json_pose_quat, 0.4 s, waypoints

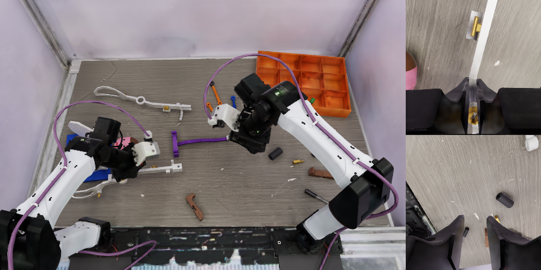R 234 -141 198, 9 26 -96, 97 -25 2, 30. L 200 213 91, 16 -47 -87, -94 -33 0, 8. Camera -162 -9 962, 49 1 -87, -1 -100 -2
{"right": {"position": [0.234, -0.141, 0.198], "rotation": [0.077, -0.781, -0.609, -0.117], "gripper": 0.030}, "left": {"position": [0.200, 0.213, 0.091], "rotation": [0.149, 0.788, -0.560, 0.207], "gripper": 0.008}}

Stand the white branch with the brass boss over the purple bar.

{"right": {"position": [0.227, -0.146, 0.195], "rotation": [0.078, -0.783, -0.609, -0.102]}, "left": {"position": [0.210, 0.175, 0.166], "rotation": [0.185, 0.787, -0.549, 0.214], "gripper": 0.000}}
